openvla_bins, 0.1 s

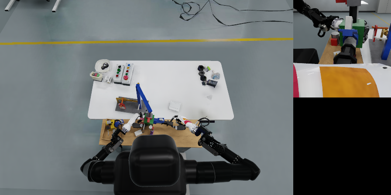R 169 180 1097, -96 15 22, -4 -89 45, 25, tips -70 112 181, -80 167 200, -69 120 144, -87 119 134, -108 124 126. L 2 164 1122, 97 9 -22, 18 -89 41, 64, tips -1 129 174, 1 212 182, 17 144 132, 32 153 122, 53 161 116. Camera 1237, -1 -44 -90

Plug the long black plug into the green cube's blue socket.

125 128 128 128 128 128 20 128 128 128 128 128 128 128 128 128 128 128 128 128 128 128 128 128 128 128 128 128 131 128 128 128 128 128 128 128 128 128 128 128 128 128 128 128
